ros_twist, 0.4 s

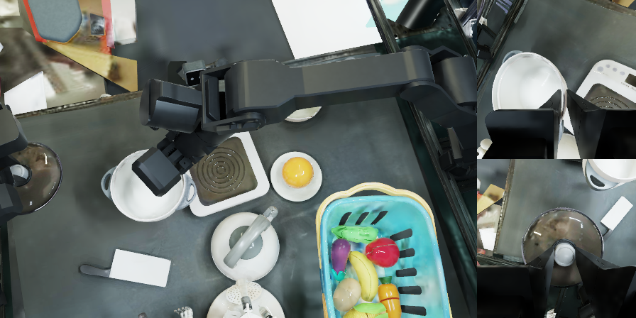R -139 -299 188, -4 22 -98, 97 22 1, 23. L -115 -73 135, -9 -51 -86, -56 74 -38, 4. Camera 119 -29 781, -30 9 -95, 27 96 1

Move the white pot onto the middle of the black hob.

right_twist: {linear: {x: 0.000, y: 0.000, z: 0.000}, angular: {x: 0.00, y: 0.00, z: 0.00}}
right_gripper: {position: 0.017}
left_twist: {linear: {x: -0.022, y: 0.054, z: 0.001}, angular: {x: 0.06, y: 0.02, z: 0.21}}
left_gripper: {position: 0.000}
